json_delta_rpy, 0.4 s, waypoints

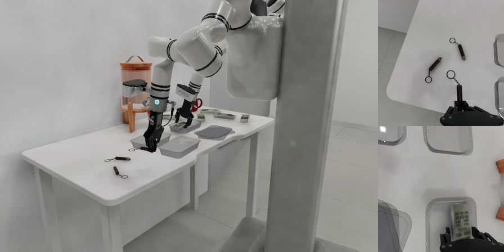R 404 -116 31, 36 0 -93, 93 0 36, 51. L 206 332 83, 17 2 -98, 16 -99 1, 11. Camera -394 1014 425, 53 -80 -28, -83 -56 0

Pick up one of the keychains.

{"right": {"position": {"x": -2.1, "y": -1.7, "z": 8.5}, "rotation": {"roll": -0.3, "pitch": 0.2, "yaw": -0.1}, "grip": 0.77}, "left": {"position": {"x": 0.4, "y": 0.1, "z": 0.2}, "grip": 0.00}}
